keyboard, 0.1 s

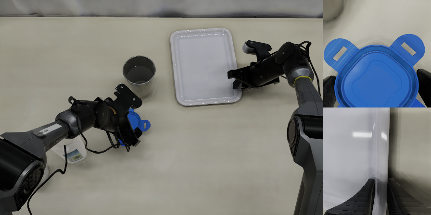R 230 978 466, -41 91 9, 91 41 7, 13. L -98 959 337, 26 94 22, 67 -1 -74, 87. Camera 994, 0 93 37, 100 0 0

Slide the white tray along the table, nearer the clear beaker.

R> a1 r8 s11 x13 L> d5 r13 s13 i3 q1 l2 x27
